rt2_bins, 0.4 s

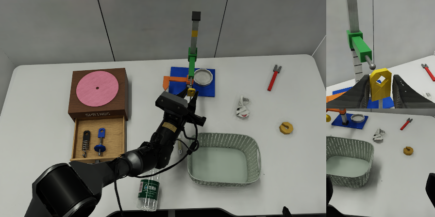R 99 -294 250, 88 8 -47, 10 -99 3, 100. L 430 -62 202, 87 -48 -11, -48 -88 0, 22. Camera 11 6 880, 48 2 -88, -2 -100 -3

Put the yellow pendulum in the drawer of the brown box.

0 128 128 128 128 128 128 0 121 129 131 128 128 128 221
